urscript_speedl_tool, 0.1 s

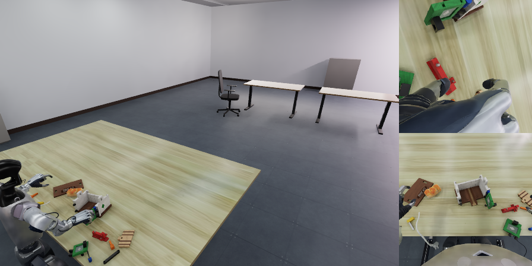R -619 933 915, 15 79 59, 67 -52 53, 39, tips -2 69 136, -1 122 134, -11 81 87, -26 81 86, -39 85 77. L -1025 895 1209, 61 60 51, 22 -75 62, 43, tips 0 70 136, -1 127 135, 12 82 88, 27 82 88, 40 85 79. Camera 1109, 0 41 91, 100 0 0

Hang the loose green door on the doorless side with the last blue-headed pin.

speedl(in_tool([-0.048, -0.094, 0.057, 0.48, -0.38, 0.33]), a=5) # right
rq_move(154) # right
set_thumb([0.000, 0.000, 0.000]) # right
set_index([0.000, 0.000, 0.000]) # right
set_middle([0.000, 0.000, 0.000]) # right
set_ring([0.000, 0.000, 0.000]) # right
set_little([0.000, 0.000, 0.000]) # right
speedl(in_tool([0.000, 0.000, 0.000, 0.00, 0.00, 0.00]), a=5) # left
rq_move(126) # left
set_thumb([0.000, 0.000, 0.000]) # left
set_index([0.000, 0.000, 0.000]) # left
set_middle([0.000, 0.000, 0.000]) # left
set_ring([0.000, 0.000, 0.000]) # left
set_little([0.000, 0.000, 0.000]) # left
